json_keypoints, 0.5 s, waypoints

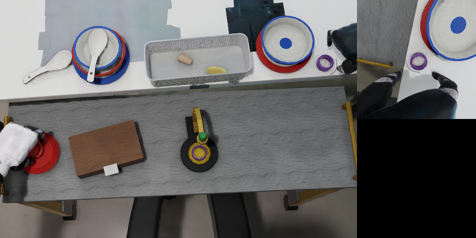R 584 -356 66, 6 -1 -100, 96 27 6, 52, tips -3 83 170, -4 154 178, -13 98 123, -34 102 116, -48 104 110. L 419 367 -72, -1 -1 -100, 87 -49 -1, 47, tips 2 114 134, 1 186 137, 10 127 91, 27 127 89, 49 130 87. Camera 172 20 1004, 28 -1 -96, -4 -100 0
{"right": {"points": [576.5, -354.0, 185.7, 549.5, -365.6, 63.8, 619.1, -346.0, 68.1], "thumb": [-3.1, 82.6, 170.4], "index": [-3.9, 154.4, 178.2], "middle": [-13.3, 97.9, 123.1], "ring": [-33.6, 101.5, 116.1], "little": [-48.0, 103.6, 109.9]}, "left": {"points": [420.4, 367.7, 48.4, 447.9, 350.6, -71.9, 389.5, 383.2, -71.2], "thumb": [1.9, 114.4, 134.3], "index": [1.1, 185.7, 137.3], "middle": [9.7, 127.0, 90.7], "ring": [27.3, 127.2, 89.2], "little": [48.8, 130.0, 87.0]}}

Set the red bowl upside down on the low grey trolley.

{"right": {"points": [594.2, -356.0, 181.4, 555.3, -364.9, 61.6, 632.4, -348.7, 61.2], "thumb": [-3.1, 82.7, 170.4], "index": [-3.9, 154.3, 178.2]}, "left": {"points": [419.4, 364.0, 46.1, 427.6, 357.9, -73.9, 410.2, 367.8, -74.0], "thumb": [1.8, 114.3, 134.4]}}
